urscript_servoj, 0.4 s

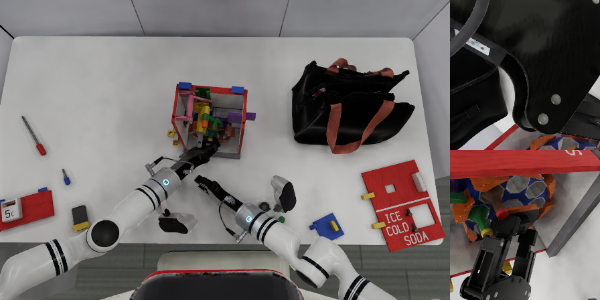R joints -4 113 -148 -79 17 -3 93, 274 45 56, 55 70 -45, -38 -27 -88, 24. L joints -14 -100 154 84 -115 18 200, 363 32 82, 66 -58 -48, 10 70 -71, 40. Camera 147 -11 866, 25 0 -97, -1 -100 0
servoj([-0.0761, 1.9734, -2.5893, -1.3747, 0.2891, -0.0605, 1.6239]) # right
rq_move(154) # right
servoj([-0.2439, -1.7475, 2.6938, 1.4704, -2.0059, 0.3200, 3.4964]) # left
rq_move(83) # left

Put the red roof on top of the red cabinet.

rq_move(153) # right
servoj([-0.2209, -1.7065, 2.7100, 1.5286, -2.0207, 0.3359, 3.5119]) # left
rq_move(79) # left
